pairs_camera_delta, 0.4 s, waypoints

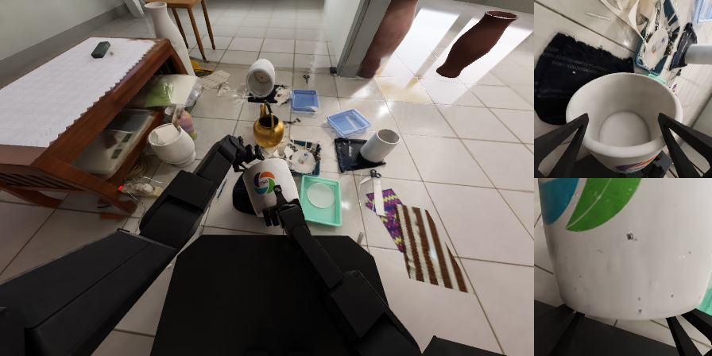R 52 132 627, -13 5 99, 95 -28 14, 100. L -58 -63 690, 54 34 77, 82 -43 -39, 99. Base. Camera 772, 0 -50 -86

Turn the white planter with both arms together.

R: position x=-21 y=-5 z=-5 rotation rx=+0.7 ry=+3.6 rz=+9.4 grip=+1 | L: position x=+9 y=-11 z=+9 rotation rx=-0.2 ry=+3.4 rz=+7.9 grip=+1 | base forward=+0 left=+0 turn_left=+0.0
